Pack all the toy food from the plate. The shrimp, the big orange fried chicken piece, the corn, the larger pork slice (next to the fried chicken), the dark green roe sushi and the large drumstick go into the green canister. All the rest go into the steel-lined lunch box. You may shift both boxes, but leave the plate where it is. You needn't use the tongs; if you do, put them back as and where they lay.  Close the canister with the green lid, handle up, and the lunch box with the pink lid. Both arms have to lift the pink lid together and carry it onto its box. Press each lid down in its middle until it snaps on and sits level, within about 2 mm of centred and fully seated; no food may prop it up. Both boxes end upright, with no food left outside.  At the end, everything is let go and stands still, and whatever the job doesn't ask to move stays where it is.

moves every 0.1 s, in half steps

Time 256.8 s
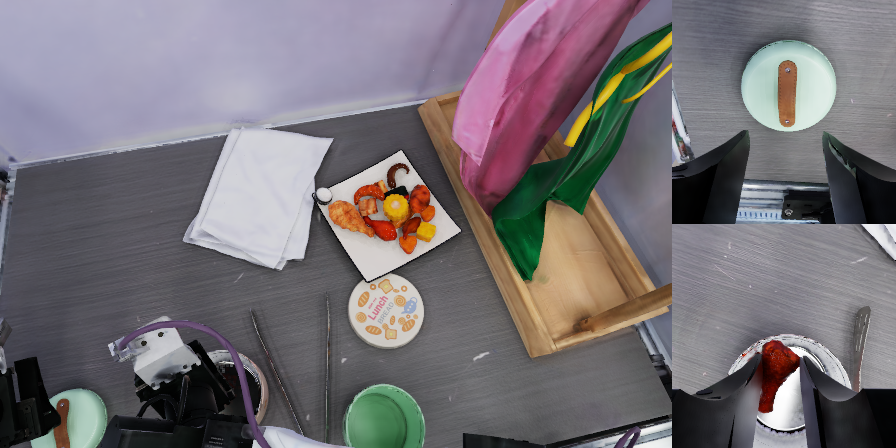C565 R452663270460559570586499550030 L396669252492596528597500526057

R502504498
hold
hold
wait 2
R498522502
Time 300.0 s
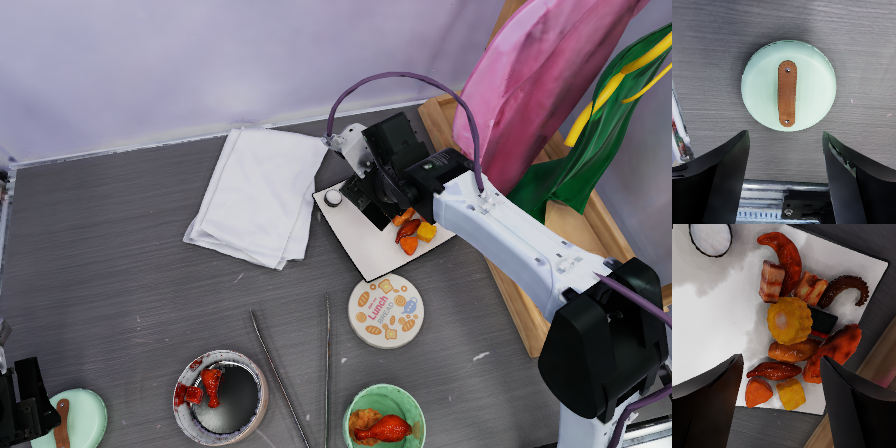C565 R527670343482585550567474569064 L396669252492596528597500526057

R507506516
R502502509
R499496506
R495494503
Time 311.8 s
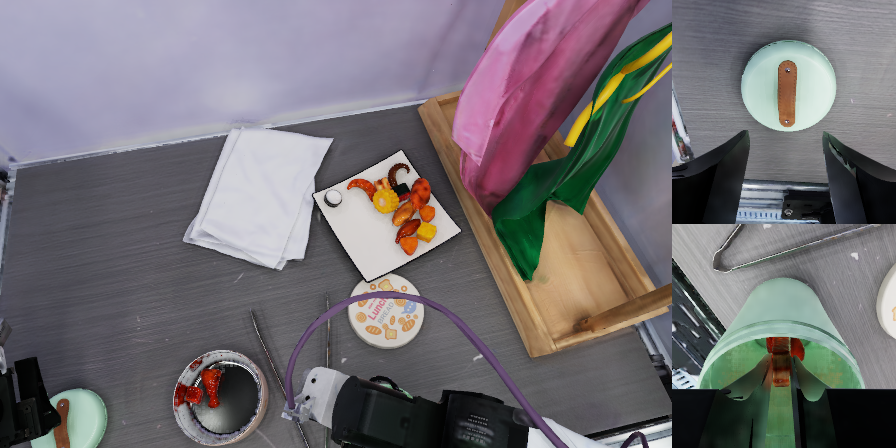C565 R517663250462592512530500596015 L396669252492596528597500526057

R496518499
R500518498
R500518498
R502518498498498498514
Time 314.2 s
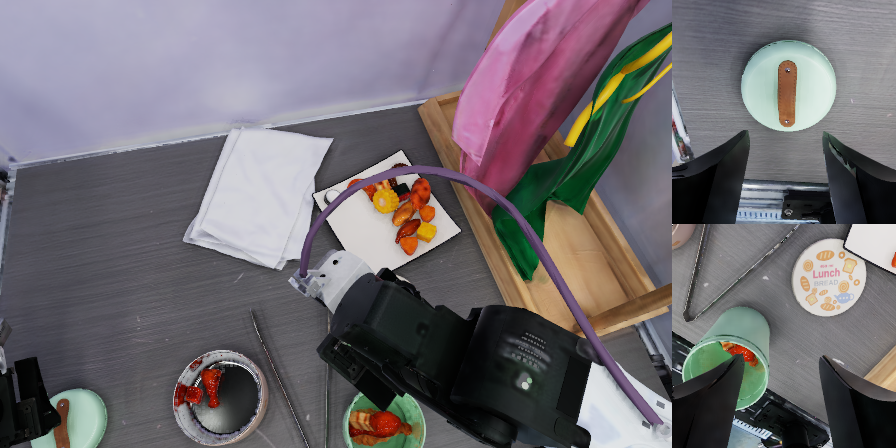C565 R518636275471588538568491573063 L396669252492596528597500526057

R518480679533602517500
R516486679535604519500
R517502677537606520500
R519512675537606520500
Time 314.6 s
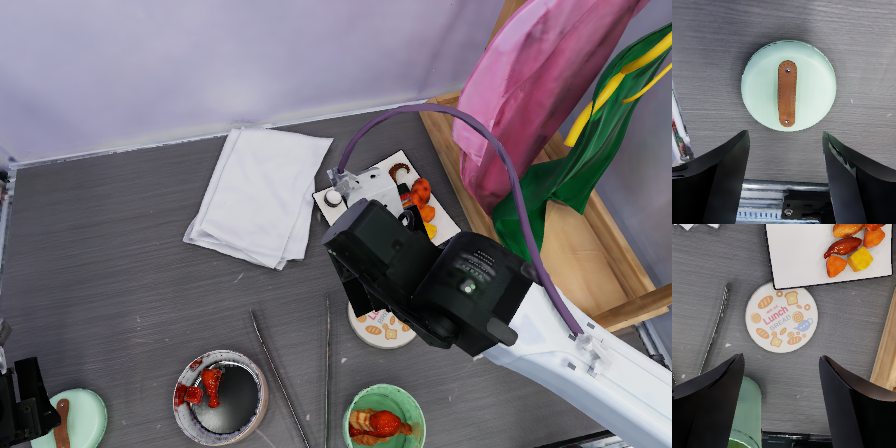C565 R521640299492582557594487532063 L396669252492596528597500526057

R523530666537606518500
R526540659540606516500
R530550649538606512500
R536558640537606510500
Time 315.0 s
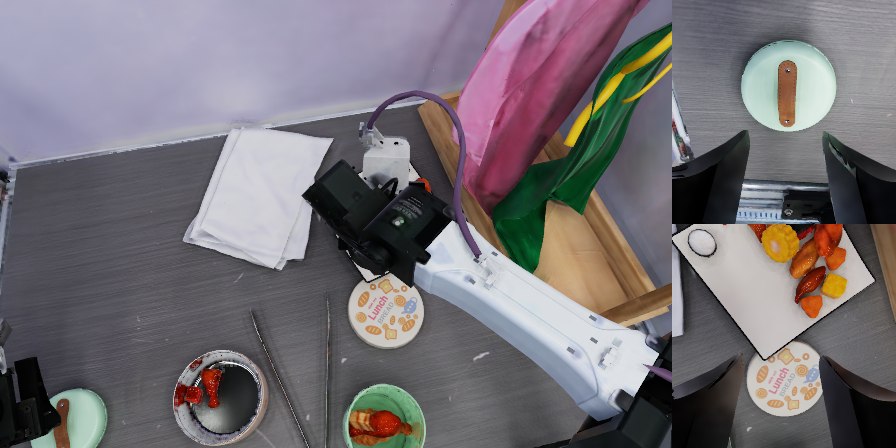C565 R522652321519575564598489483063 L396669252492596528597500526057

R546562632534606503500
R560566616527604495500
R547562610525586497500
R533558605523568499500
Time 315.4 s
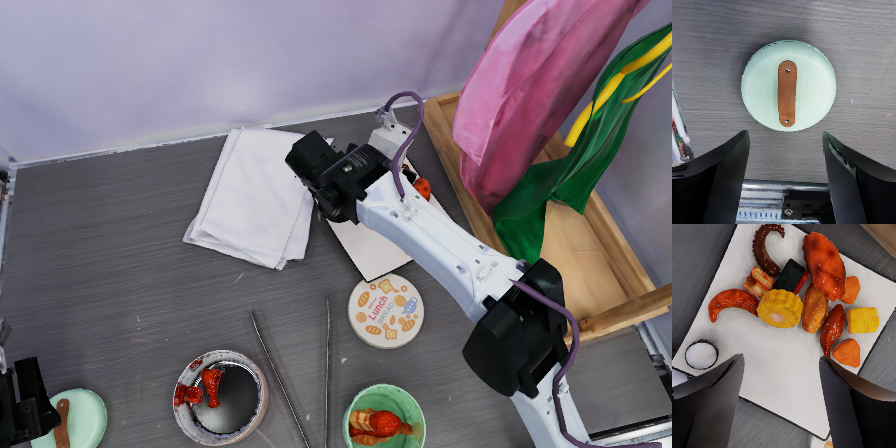C565 R523668343544569557581497441063 L396669252492596528597500526057

R532526562515544495500
R536496524510528492500
R548476485501516486500
R542460484503510486500
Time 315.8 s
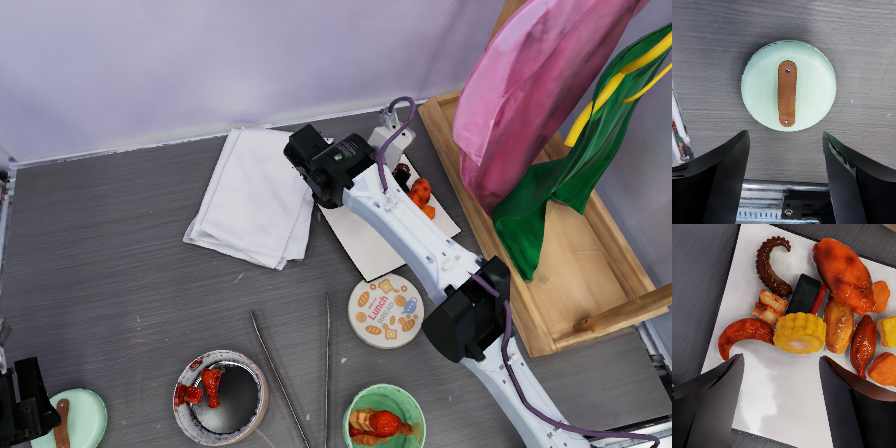C565 R523674349550568553573500431063 L396669252492596528597500526057

R534462493504508489500
R531462496506506491500
R527464497504504493500
R516466499505502495500
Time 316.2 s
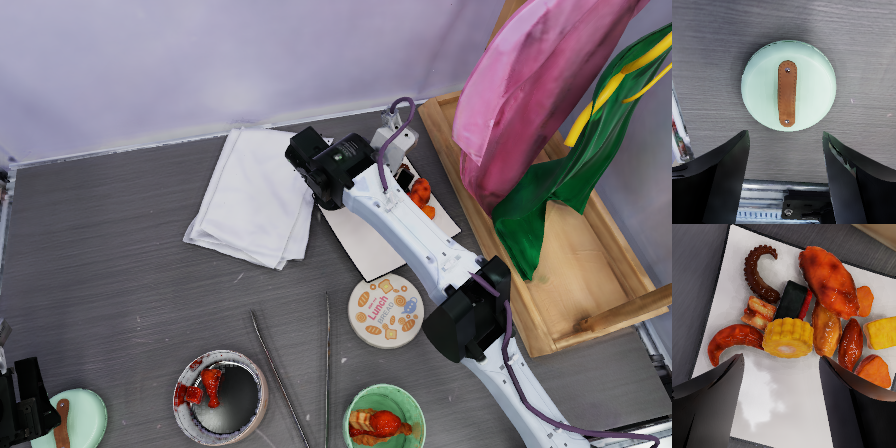C565 R525673348554566552571498430063 L396669252492596528597500526057

R512470500
R508476500
R504488501
hold
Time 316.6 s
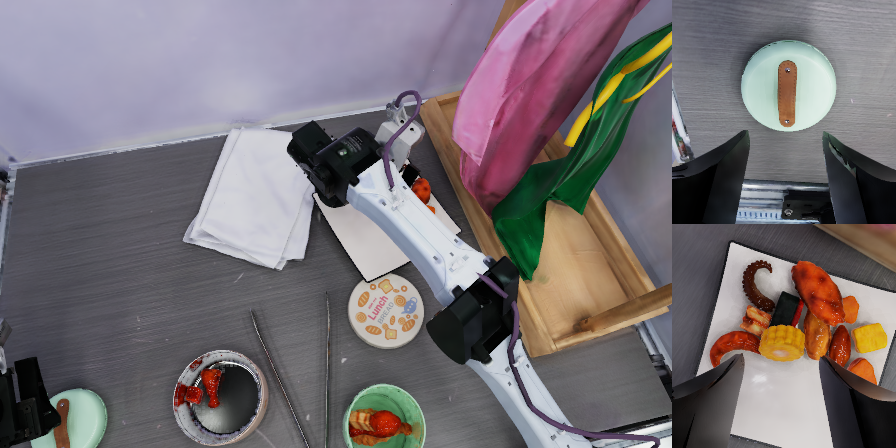C565 R527668348555564554571498429063 L396669252492596528597500526057

R498508502
R495514503
R493512503
R493510503
R493510503
R493510503
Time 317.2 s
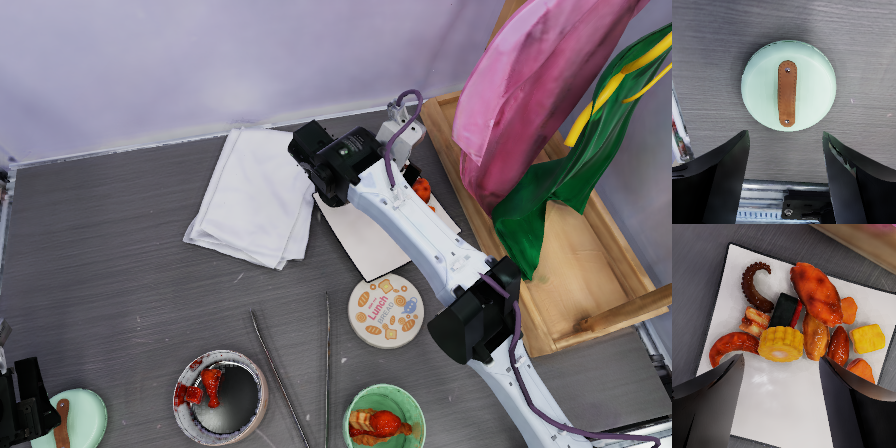C565 R528668348555564554571498429063 L396669252492596528597500526057

R493510503
R496514501
R498518498
R498520498
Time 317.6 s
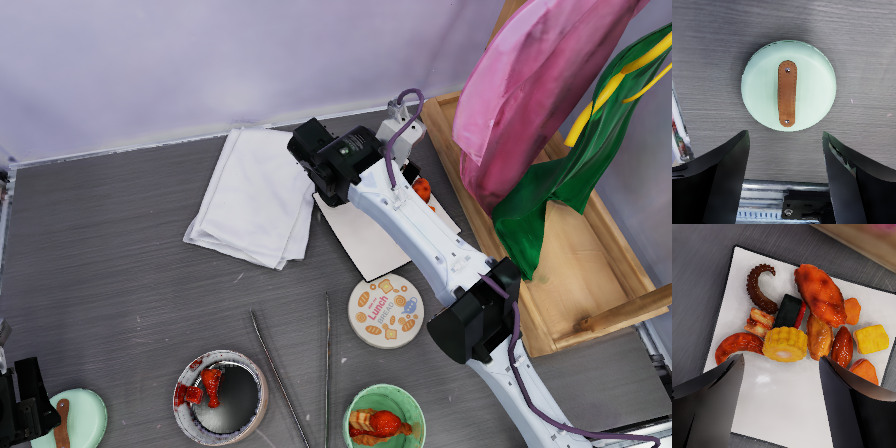C565 R527667349554564555571500429063 L396669252492596528597500526057

R498516498
R499516496
R501512496
R501504496
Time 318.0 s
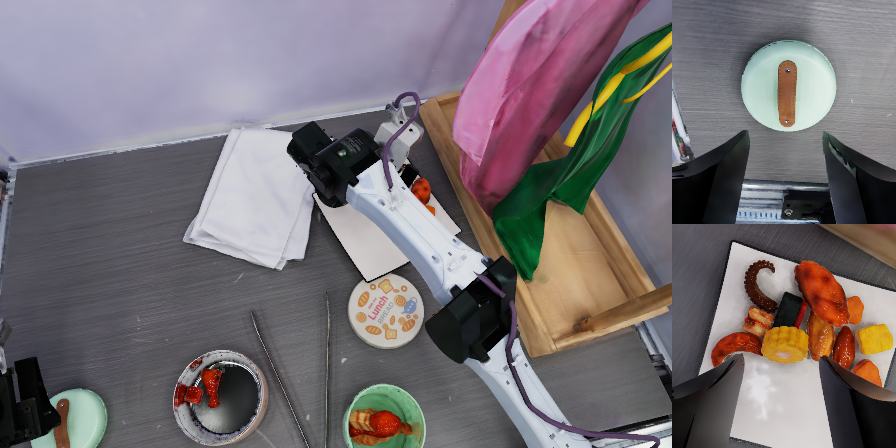C565 R527670349555564554571499429063 L396669252492596528597500526057

R501498496
R498496498
R498492500
R498488500
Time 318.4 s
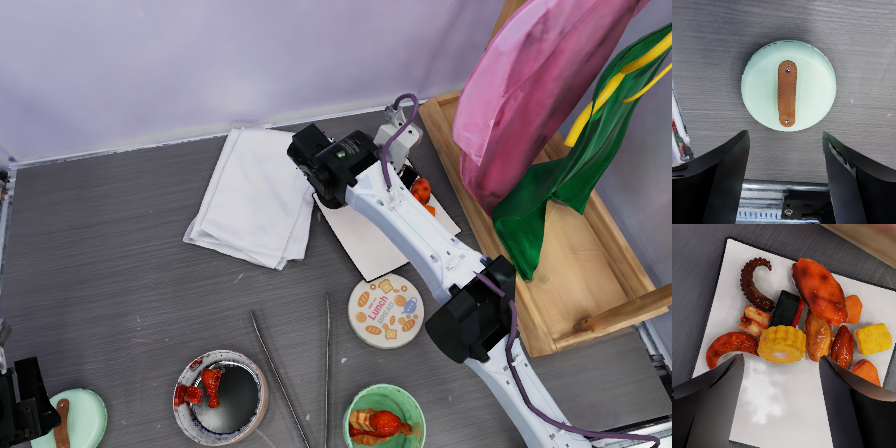C565 R527671348556564553571497429063 L396669252492596528597500526057

R498488500
R495506515509500508500
R492522529514500513500
R497536524510500510500
R501528527512500511500
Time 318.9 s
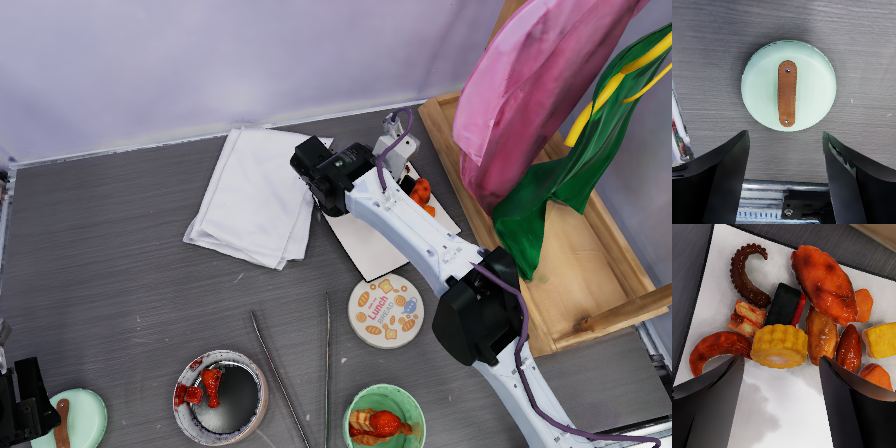C565 R528678348556564552571495429063 L396669252492596528597500526057

R504518521509500508500
R506514509505500505500
R502496509505500505500
R504494503
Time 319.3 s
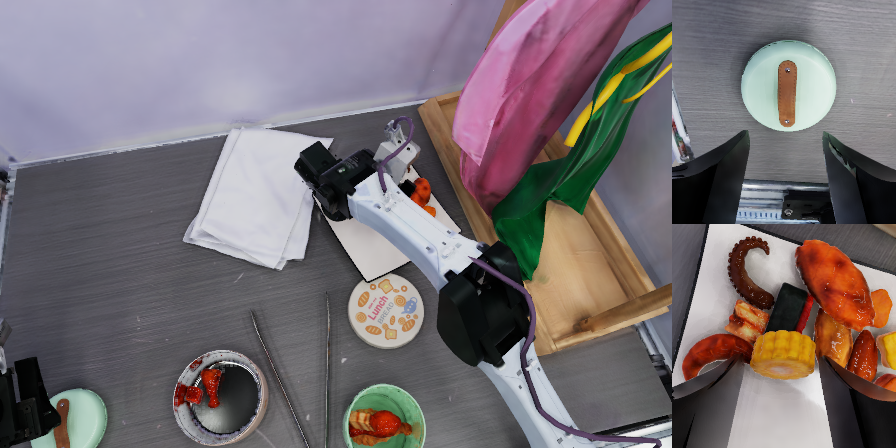C565 R528683350555564553571497429063 L396669252492596528597500526057

R505492503
R506490501
R506486501
R506484501
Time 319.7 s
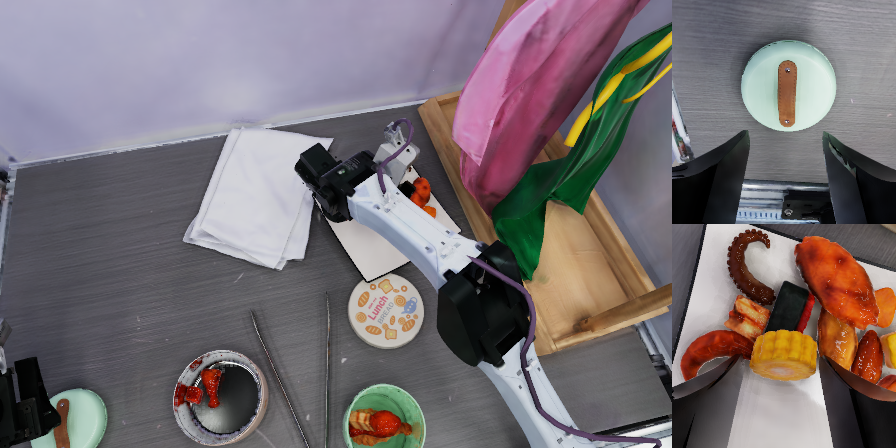C565 R528684350555564553571497429063 L396669252492596528597500526057

R506484501
R505482503
R504482503
R502488502
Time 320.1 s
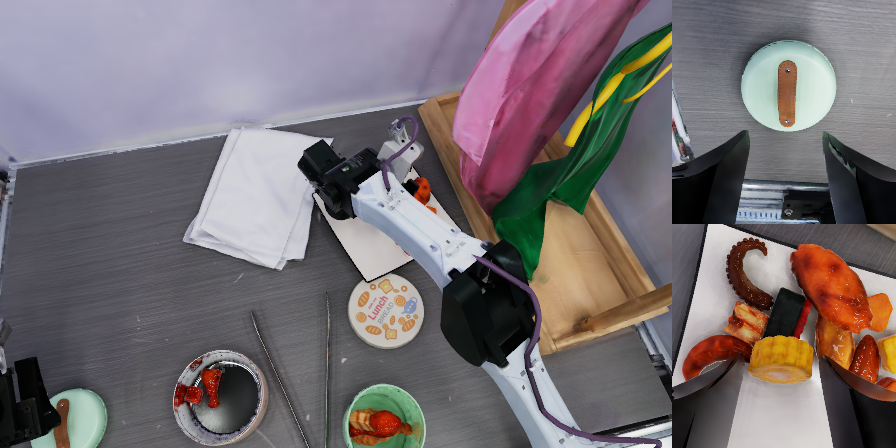C565 R529683350555564553570498429063 L396669252492596528597500526057

R498494500500500500460
R496500497498500500460
R496504497498500500460
R496504497498500500460
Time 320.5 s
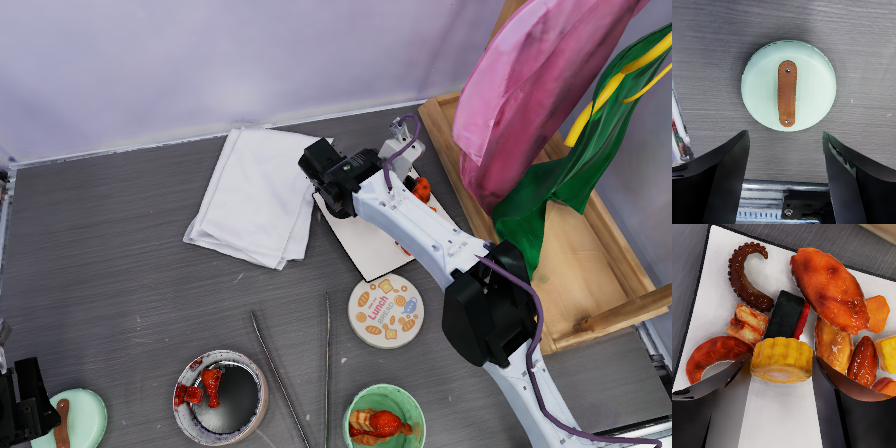C565 R530682350555564553570499429049 L396669252492596528597500526057

R496504497498500500460
R498504500498500500460
R493458493496498499490
R489418483494494499490
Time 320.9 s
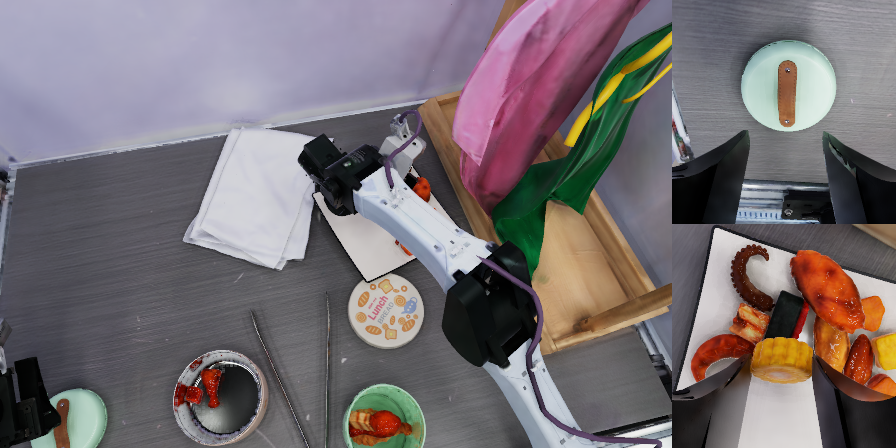C565 R529680350554565553570499429049 L396669252492596528597500526057

R476396456488472500490
R470406426480450498490
R473424372463426490490
R460406355464414499490
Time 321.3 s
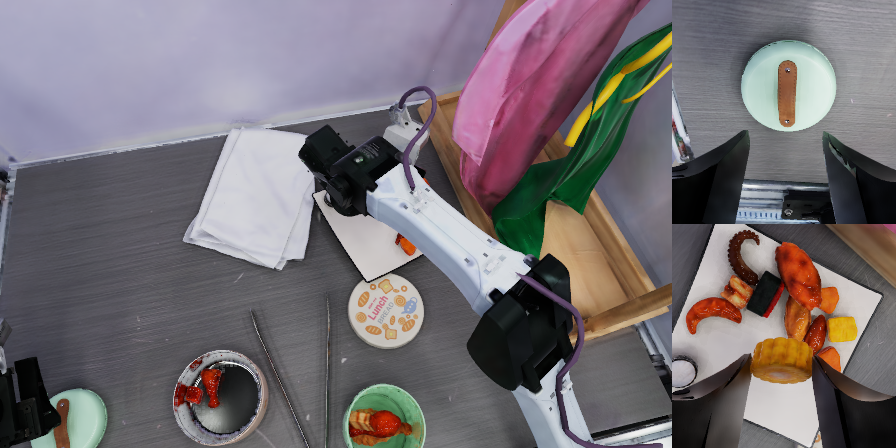C565 R529664338545571554583490445049 L396669252492596528597500526057

R461396351465408503490
R466406348463408503490
R468430346461406500490
R472446341460406498490
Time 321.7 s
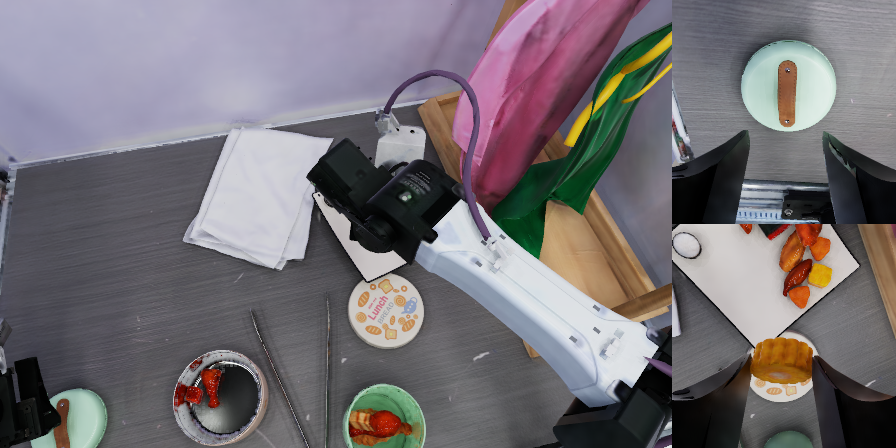C565 R525645315518581556598488486049 L396669252492596528597500526057

R470462339462402496490
R470468341468398497490
R469480344476396499490
R470488349481394502490
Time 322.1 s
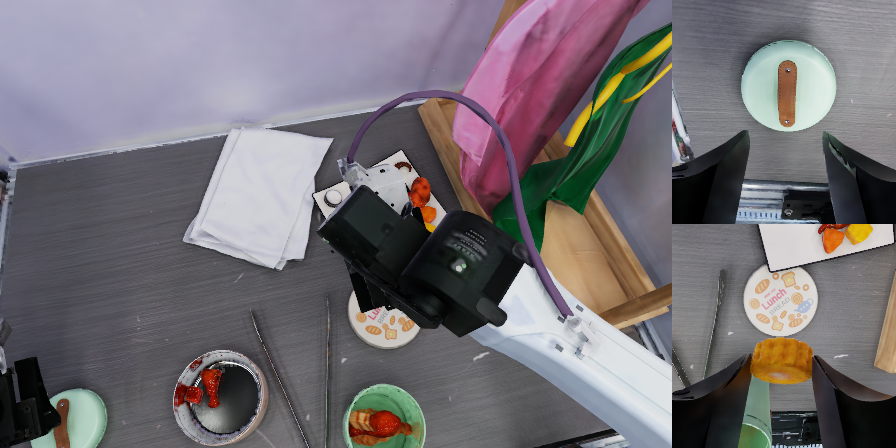C565 R522637292493588547593489534049 L396669252492596528597500526057

R470500349483394503490
R468506348485394505490
R466510348484394507490
R466514348484394507490
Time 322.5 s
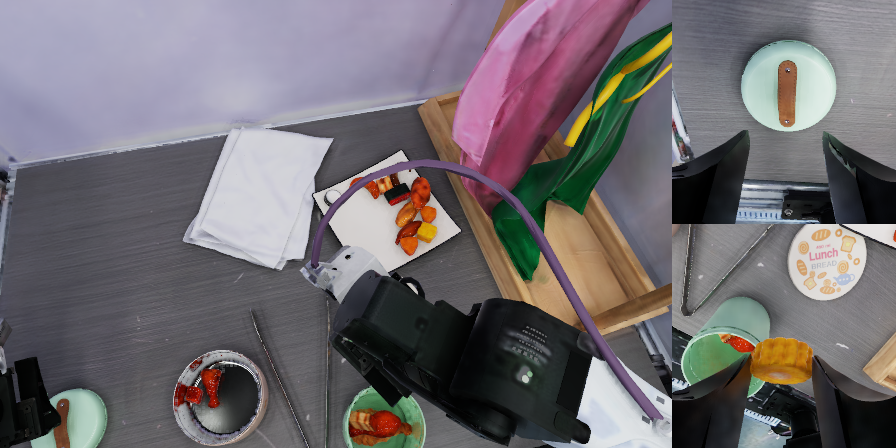C565 R521636268473591531565494576049 L396669252492596528597500526057

R464520366487408505490
R465526381487422503490
R471526425491450502490
R478522459493472503490
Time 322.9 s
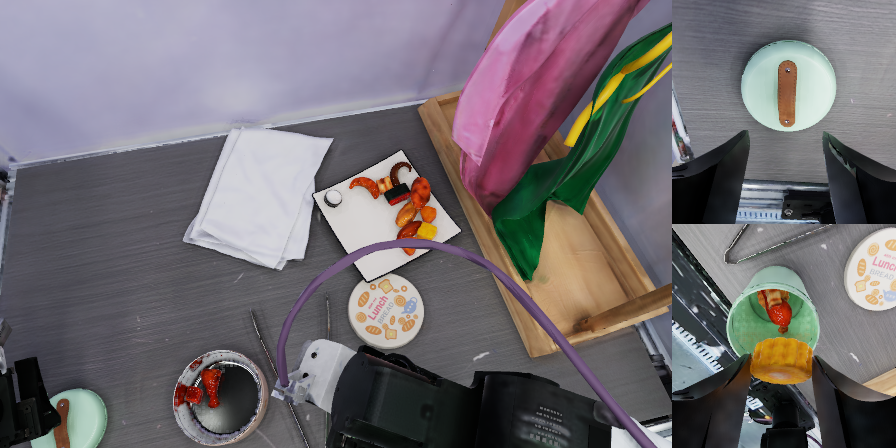C565 R518637252465592515535498594049 L396669252492596528597500526057

R481516484497486504490
R481514492497492504490
R483512492497494504490
R483512492497494504490
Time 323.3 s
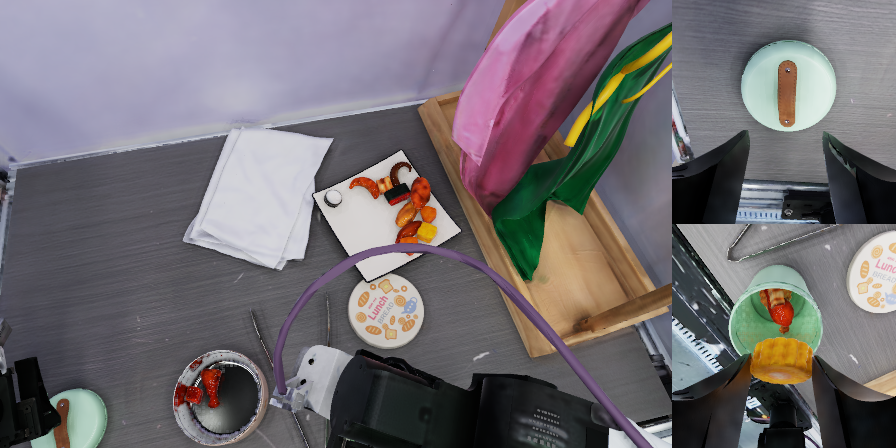C565 R518637251464592514532498595049 L396669252492596528597500526057

R483512492497494504490
R485510495
R488506498
R494502501
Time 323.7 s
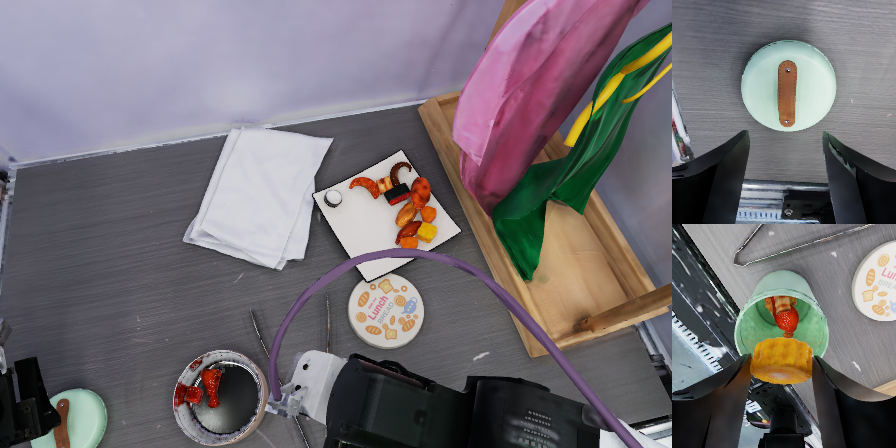C565 R516638250462592512530500595049 L396669252492596528597500526057

hold
hold
R502504500
hold
R502504500
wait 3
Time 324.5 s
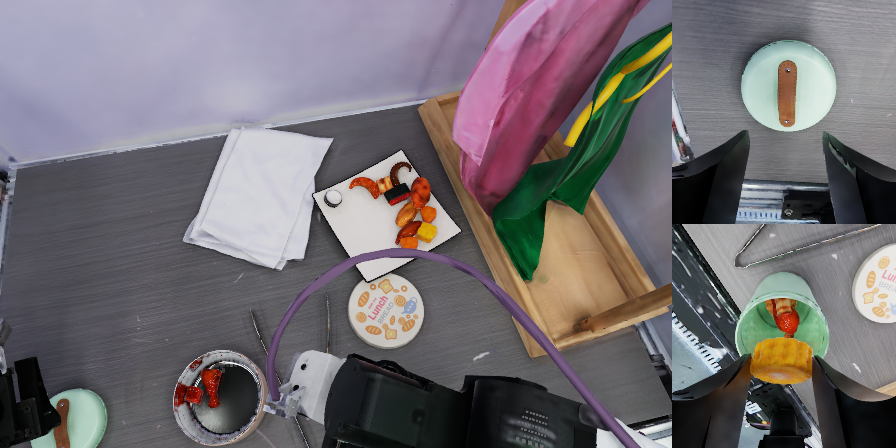C565 R516638250462592512530500595049 L396669252492596528597500526057

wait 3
R502522500
R500542498
R500558498
R494552501503502507490
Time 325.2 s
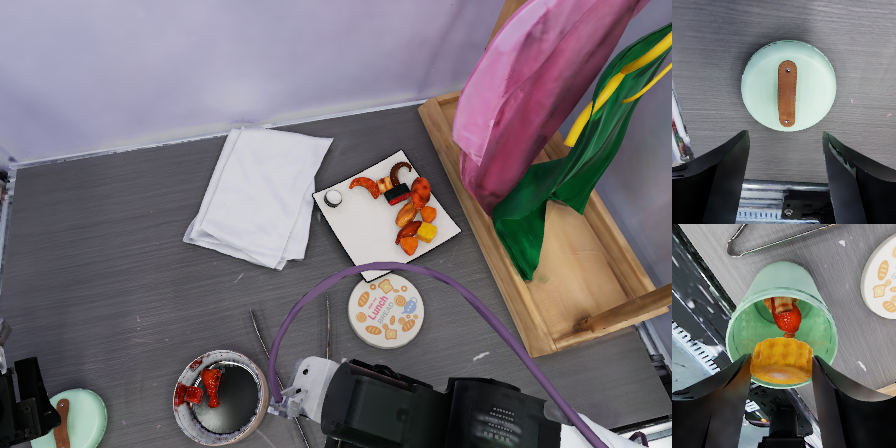C565 R518648250468594510530500595049 L396669252492596528597500526057

R485544503503500513490
R483540503505500515490
R481538504505500517490
R481538504505500517490
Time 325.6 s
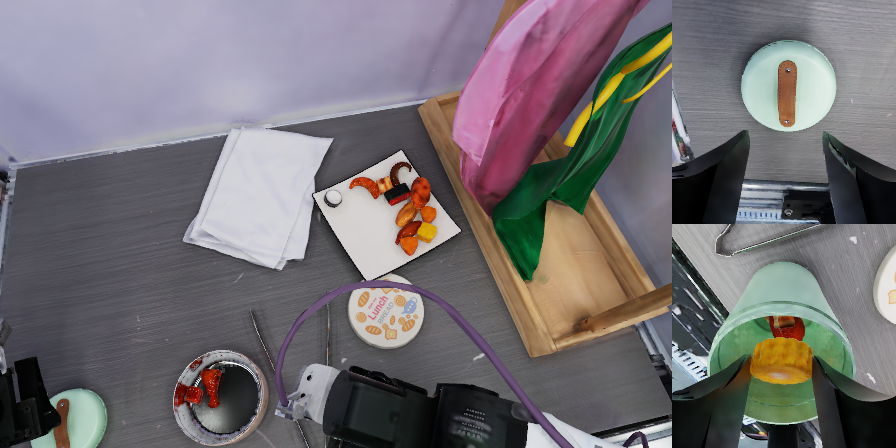C565 R519659249469595510530500596049 L396669252492596528597500526057

R479518504505500515490
R478496506505502515490
R481482504505502515490
R485484503503502513490
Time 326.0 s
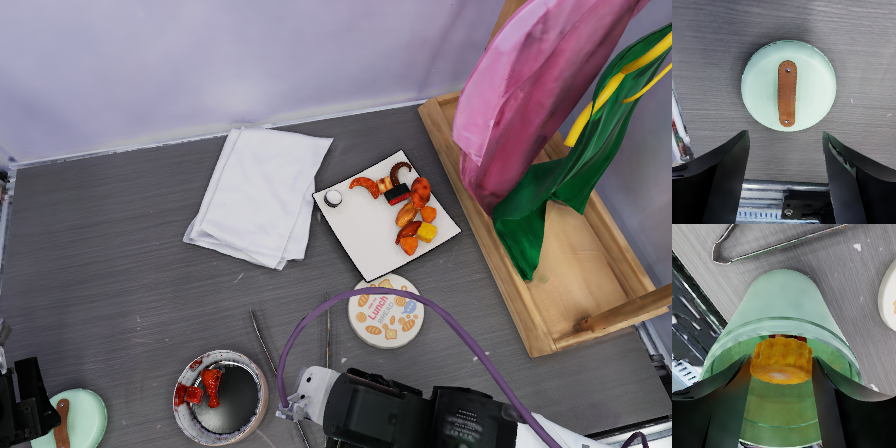C565 R518662250467594510529500596049 L396669252492596528597500526057

R487484503504502511490
R487484503504502511490
R489484502502502509514
R494488501503502507507
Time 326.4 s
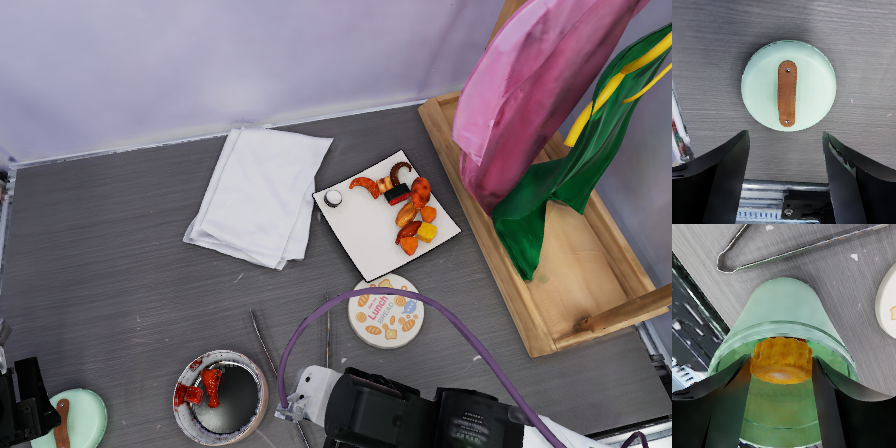C565 R516660250463592511530500596054 L396669252492596528597500526057

R500492502502502502507
R502498500
R504502501
R504502501
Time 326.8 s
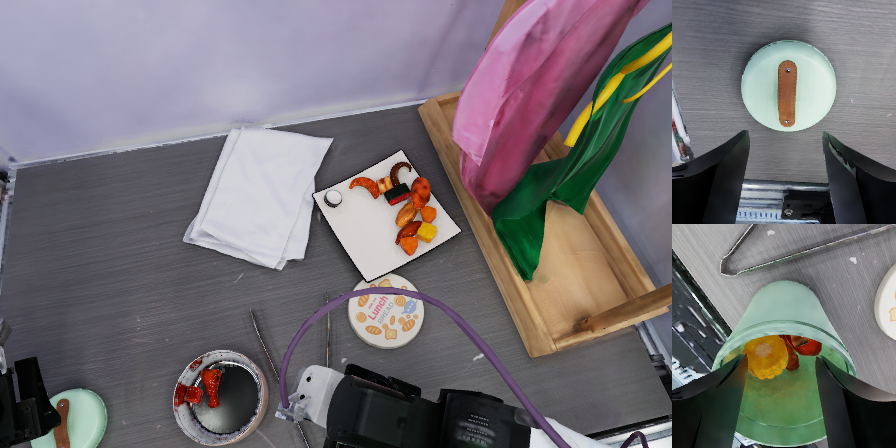C565 R516659250461592512530501595057 L396669252492596528597500526057

R504502503
R504502501
R504502501
R504472501
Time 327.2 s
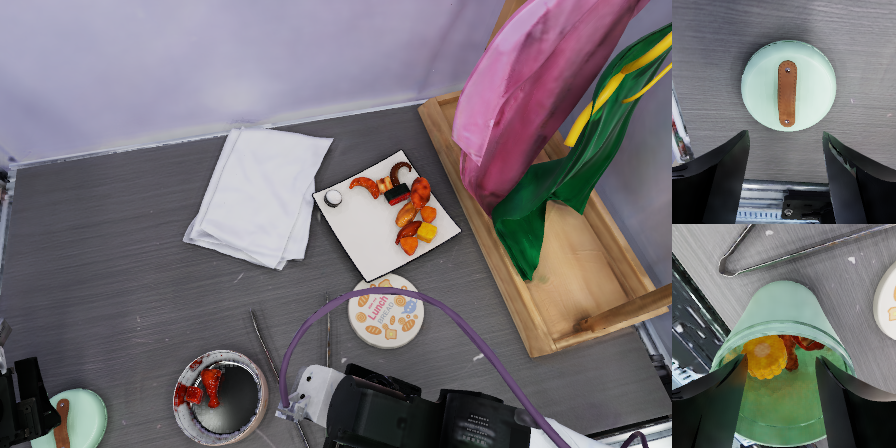C565 R516659250462592512530500595057 L396669252492596528597500526057

R504442501
R502408500
R498386502
R506394499
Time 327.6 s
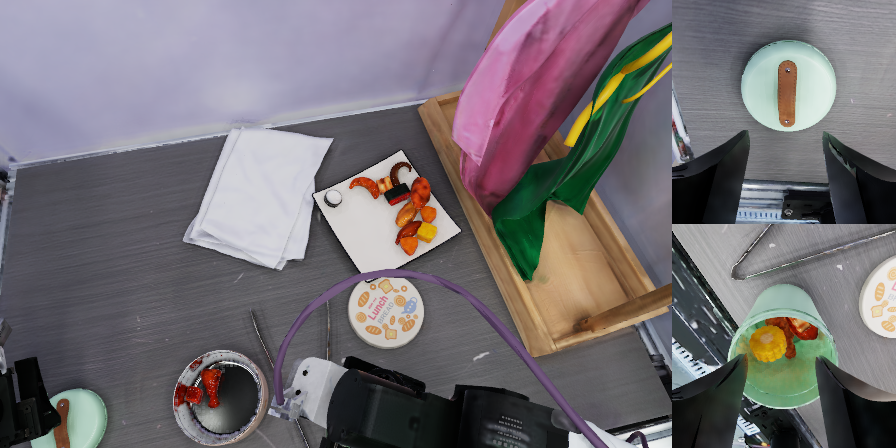C565 R514645250457589514530500595057 L396669252492596528597500526057

R515408497496498489500
R526442532499512487490
R535466568500524490490
R546486614504540493493
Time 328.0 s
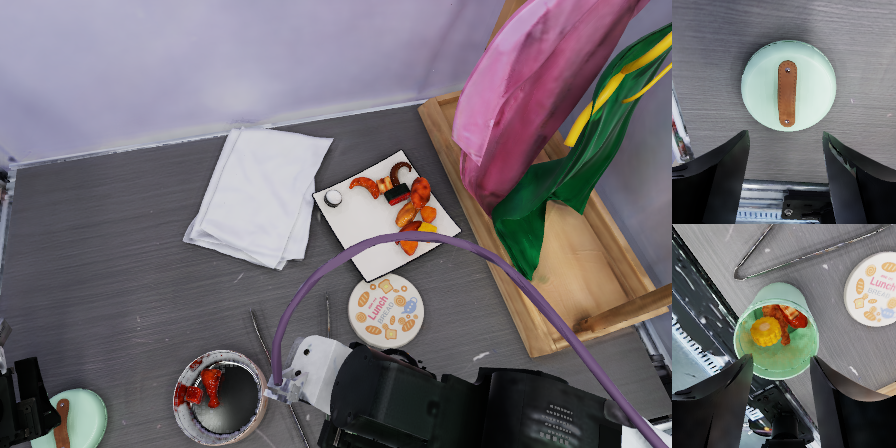C565 R516634255459590516537500593047 L396669252492596528597500526057

R549490649505552495500
R544502662507556497500
R539514665507558497500
R535534667508560500500
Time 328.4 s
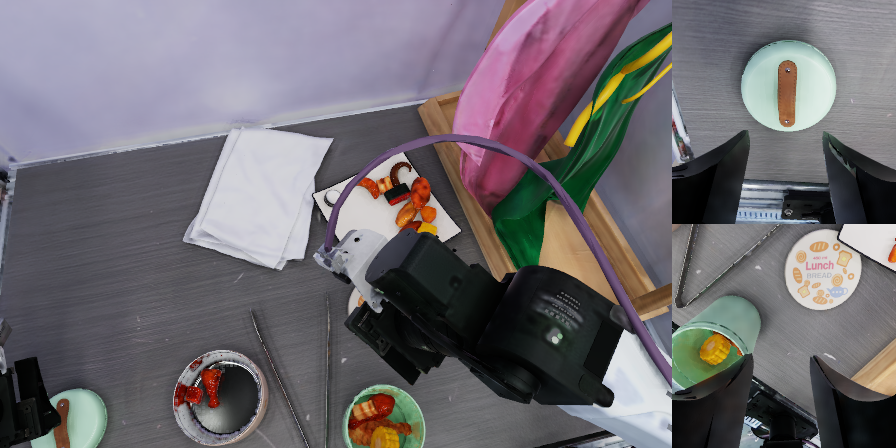C565 R524635278469590529564497577047 L396669252492596528597500526057

R524540670513562505500
R519556665516564510500
R518572659518566510500
R525596648514566509500
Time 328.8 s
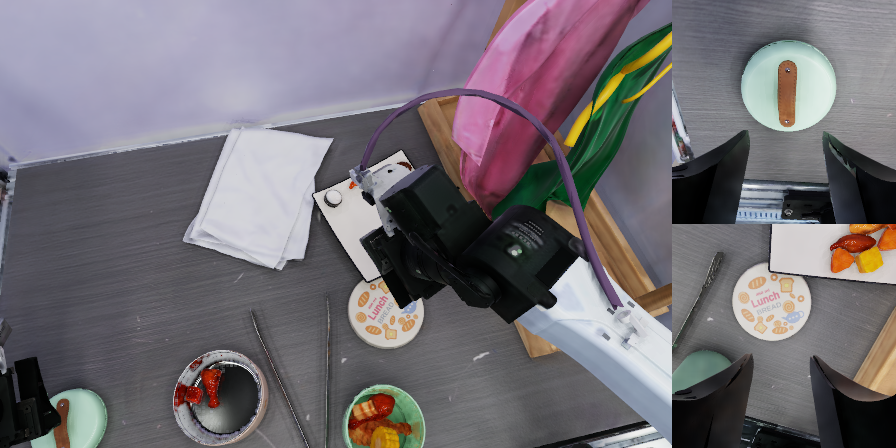C565 R529644300479588542584494553047 L396669252492596528597500526057

R528612641513566507500
R531616637511564506500
R531612635513564505500
R531604615508554502500
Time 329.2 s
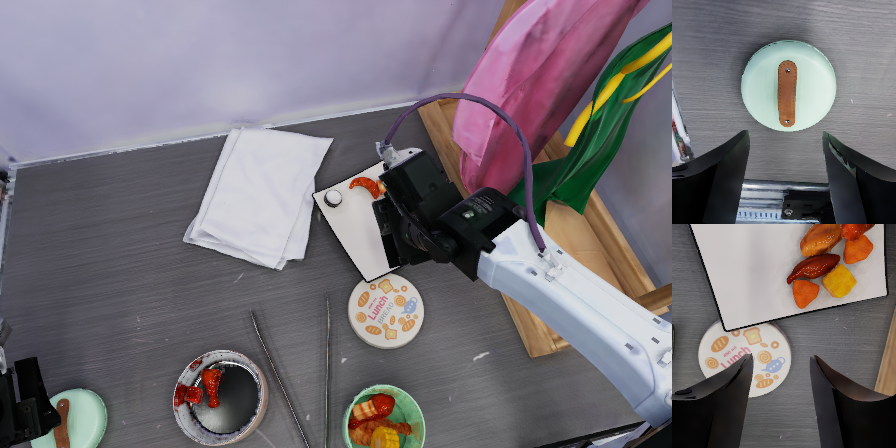C565 R534662318493588548596494526047 L396669252492596528597500526057

R534598593502544498500
R527566559500528498500
R517534538504518499500
R509506526508510502500
